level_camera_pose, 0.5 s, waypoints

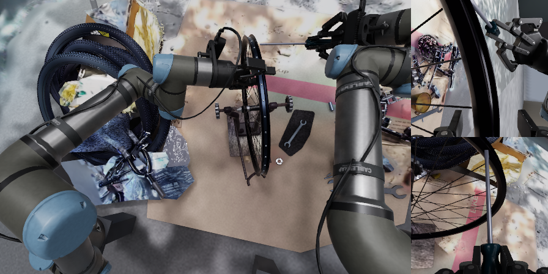R 255 615 434, -65 66 38, 5 -47 88, 24. L 104 582 312, 93 35 7, 35 -94 -1, 62. Camera 1227, -13 97 23, 99 13 0
R564654359435566538505453588024 L526645328593535507535406499062

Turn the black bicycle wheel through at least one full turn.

R564654358436566538505453588000 L529652303593534516538416462062
